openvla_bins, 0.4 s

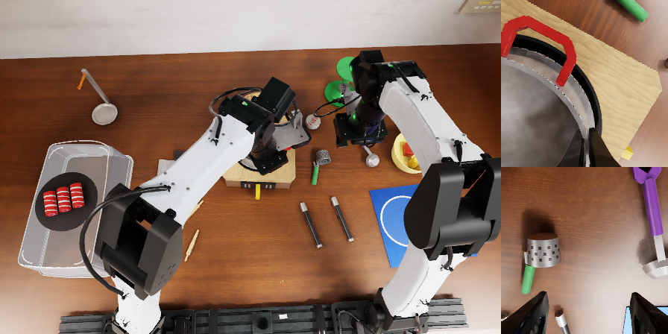R 241 -59 769, 0 36 93, 99 -11 4, 55. L 47 -18 735, 24 26 93, 44 83 -34, 5. Camera 796, 0 -36 -93

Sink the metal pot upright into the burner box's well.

128 128 128 128 128 128 148 130 128 135 131 131 127 0
